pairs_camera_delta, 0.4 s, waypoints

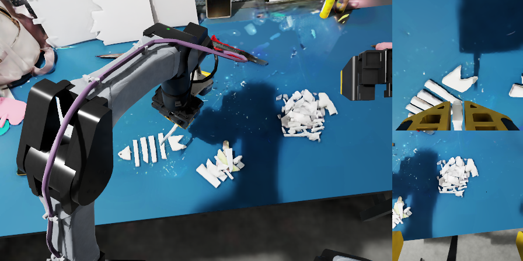R 286 -72 472, 2 -3 100, 100 0 -2, 93. L -39 -23 723, 0 47 88, 82 50 -28, 7. Camera 719, -3 -44 -90

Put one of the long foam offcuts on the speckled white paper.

L: position x=-165 y=-32 z=+23 rotation rx=+0.7 ry=-10.9 rz=-23.3 grip=-5
